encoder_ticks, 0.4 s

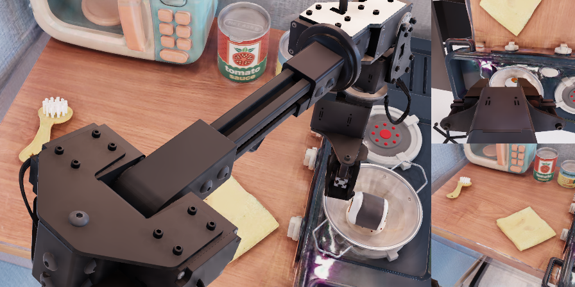R joints -26 25 -13 -8 94 -115, 300 -171 128, -30 -1 -96, 96 -3 -29, 35. Camera 6 -129 594, 53 14 -84, 26 -97 0
1750,2329,1902,1959,3112,740,35

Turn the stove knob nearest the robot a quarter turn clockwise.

1861,2401,1870,1926,3218,816,34
